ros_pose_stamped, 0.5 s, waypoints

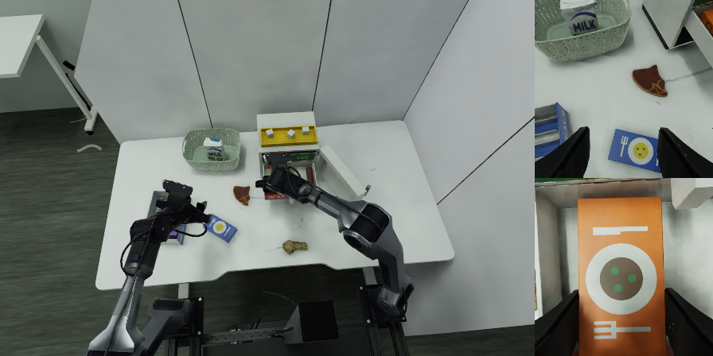R 377 -20 120, 41 -3 -91, -6 -100 1, 56. L 277 231 232, 62 -26 -74, -38 -92 0, 48. Camera -99 32 1038, 48 -1 -88, -7 -100 -2
right_pose: {position: {x: 0.3771, y: -0.0205, z: 0.1205}, orientation: {x: 0.977, y: -0.026, z: 0.212, w: 0.012}}
right_gripper: {position: 0.0558}
left_pose: {position: {x: 0.2774, y: 0.2308, z: 0.2319}, orientation: {x: 0.915, y: -0.183, z: 0.353, w: 0.070}}
left_gripper: {position: 0.0478}

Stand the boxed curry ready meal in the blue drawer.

right_pose: {position: {x: 0.3765, y: -0.0112, z: 0.1565}, orientation: {x: 0.974, y: -0.012, z: 0.227, w: 0.002}}
right_gripper: {position: 0.0147}
left_pose: {position: {x: 0.2776, y: 0.2307, z: 0.2319}, orientation: {x: 0.915, y: -0.183, z: 0.352, w: 0.070}}
left_gripper: {position: 0.0483}
